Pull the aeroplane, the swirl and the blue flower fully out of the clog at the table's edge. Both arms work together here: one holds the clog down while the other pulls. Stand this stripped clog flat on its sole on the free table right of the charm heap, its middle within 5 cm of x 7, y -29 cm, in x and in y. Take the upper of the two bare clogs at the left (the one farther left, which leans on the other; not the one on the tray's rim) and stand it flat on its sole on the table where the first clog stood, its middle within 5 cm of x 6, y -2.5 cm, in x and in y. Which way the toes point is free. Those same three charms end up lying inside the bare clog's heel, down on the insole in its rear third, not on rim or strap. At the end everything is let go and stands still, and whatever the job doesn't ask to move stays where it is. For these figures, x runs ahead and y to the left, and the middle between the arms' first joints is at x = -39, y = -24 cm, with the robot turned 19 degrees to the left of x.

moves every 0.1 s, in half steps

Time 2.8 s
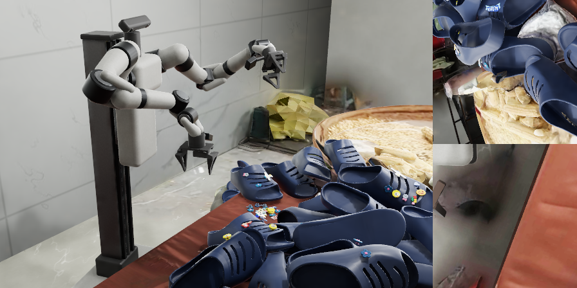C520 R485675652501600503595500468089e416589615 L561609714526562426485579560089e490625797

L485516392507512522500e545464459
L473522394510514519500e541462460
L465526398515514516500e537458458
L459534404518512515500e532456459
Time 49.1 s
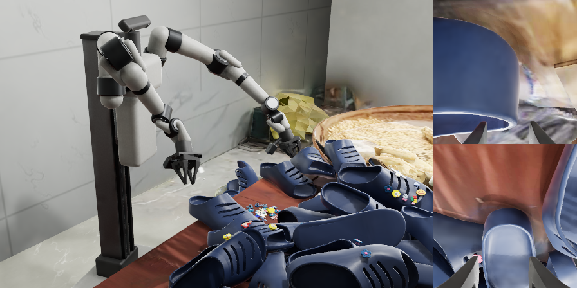C520 R479677634516579441577527558029e428568628 L587702748542590492463525590025e502601771

L498518495
L498514495
L499506497
L499502497499500502479
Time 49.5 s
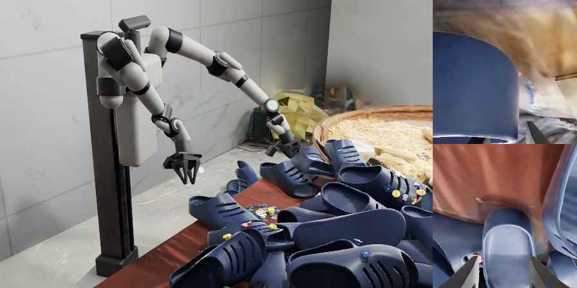C520 R479677634516579441577527558029e428568628 L587704748541591492463525590016e503603769

L498502499500500500479
L498502499500500500491
L497502501500500500491
L497502501500500500491
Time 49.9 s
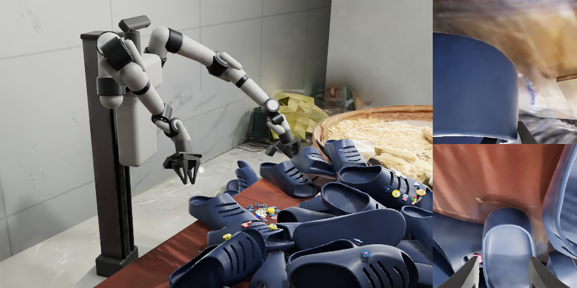C520 R479677634516579441577527558029e428568628 L586704747541591491463525590010e503603769

hold
hold
L498502499
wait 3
L499494508499502502491
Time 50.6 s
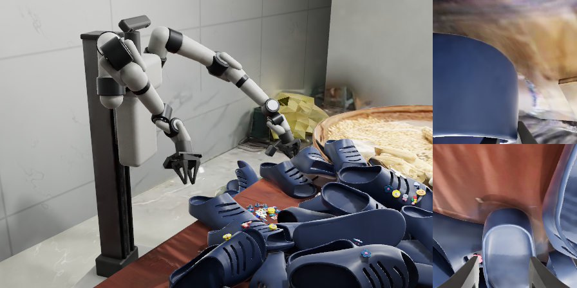C520 R479677634516579441577527558029e428568628 L586704747541591491464525590010e503603769

L499484515500504504491
L497478520500504506491
L502470530500504504491
L500460534501504503491
